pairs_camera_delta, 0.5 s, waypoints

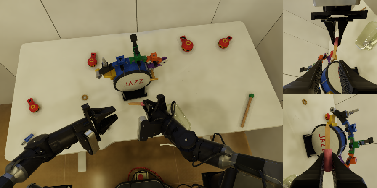R 18 36 706, -49 -46 74, 6 -87 -49, 12. L -91 64 658, 83 -40 37, 12 80 59, 29. Camera 868, -1 -43 -90

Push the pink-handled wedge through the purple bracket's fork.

R: position x=-17 y=-5 z=-27 rotation rx=+5.5 ry=-1.7 rz=-10.3 grip=-12 | L: position x=-2 y=-6 z=-5 rotation rx=+0.4 ry=+0.6 rz=-0.8 grip=+1
